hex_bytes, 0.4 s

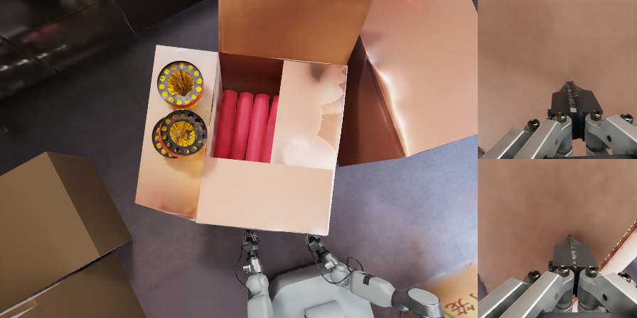R 326 1397 -227, -52 31 79, 73 -32 61, 0. L 47 1388 -217, -13 38 92, 88 -39 28, 0. Camera 1794, 0 100 8, 100 0 0

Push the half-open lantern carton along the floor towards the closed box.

7E679B7C47FF800800FFF800800800800800800FFF
